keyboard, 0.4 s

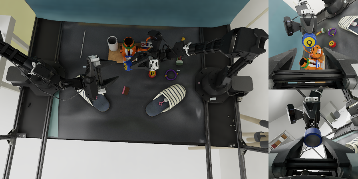R -8 685 273, -89 -25 -37, -44 69 58, 41. L -72 666 242, 89 27 37, 9 68 -73, 61. Camera 943, 1 97 23, 100 -1 0

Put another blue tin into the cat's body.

R> x12 L> d21 f8 w13 q1
